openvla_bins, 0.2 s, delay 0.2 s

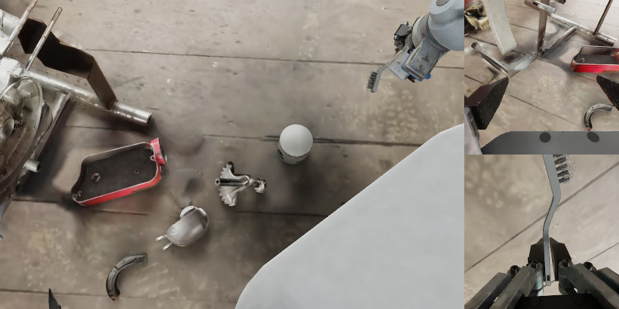R 349 -213 1200, -4 -1 100, -82 -58 -4, 9. L -343 236 930, -30 -61 73, 93 -35 10, 101. Camera 1194, 0 -23 -97

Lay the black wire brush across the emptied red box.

98 135 107 127 126 117 0 128 128 128 128 128 128 255
